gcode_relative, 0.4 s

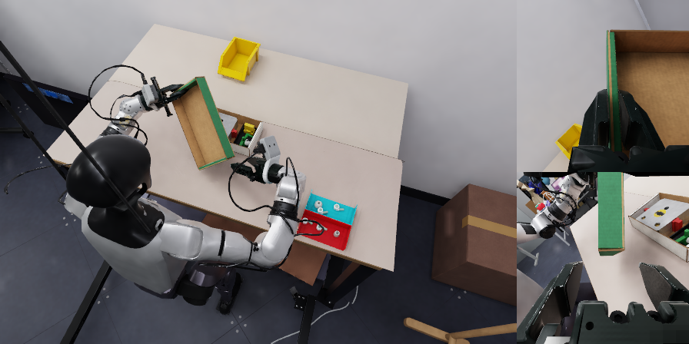R 276 -135 171, 15 93 -35, 79 -32 -52, 62. L 410 105 238, 61 -76 22, -59 -61 -53, 9. Camera -145 -360 937, 46 19 -86, 38 -92 0

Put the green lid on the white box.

T1 G91 G1 X6.1 Y17.5 Z-5.7 A1.0 B-0.8 C0.5 S62.2
T2 G91 G1 X0.0 Y0.5 Z-0.2 A0.0 B0.0 C0.0 S0.0
